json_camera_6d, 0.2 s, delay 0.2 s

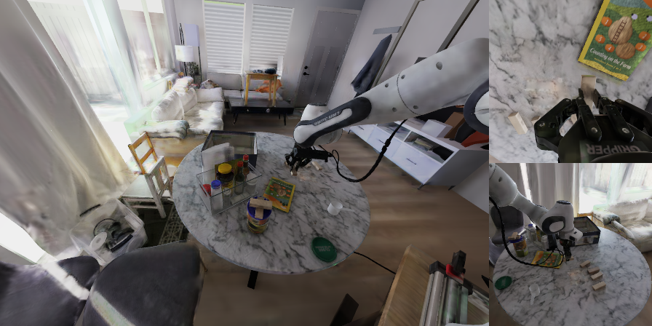R 262 34 831, -8 78 62, -100 -9 -1, 24. Camera 577, 6 -80 -60
{"arm": {"position": [0.262, 0.034, 0.831], "rotation": [-0.051, 0.619, -0.784, -0.996, -0.092, -0.008], "gripper": 0.024}}

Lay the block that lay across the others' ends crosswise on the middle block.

{"arm": {"position": [0.203, 0.042, 0.690], "rotation": [-0.082, 0.624, -0.777, -0.995, -0.090, 0.033], "gripper": 0.000}}
